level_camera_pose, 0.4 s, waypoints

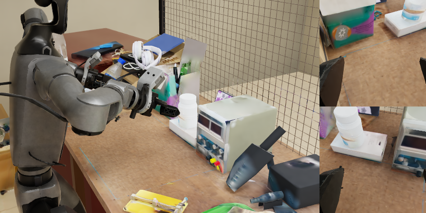R 15 388 940, 63 45 63, 69 4 -72, 80. L -153 420 1210, 94 34 5, 6 -1 -100, 75. Camera 555, 0 38 93, 100 0 0
R504597485563545563569504428080 L462605552594534505506499400075

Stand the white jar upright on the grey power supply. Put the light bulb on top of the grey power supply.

R508610510567540563568501427080 L439607573593534516517499401071
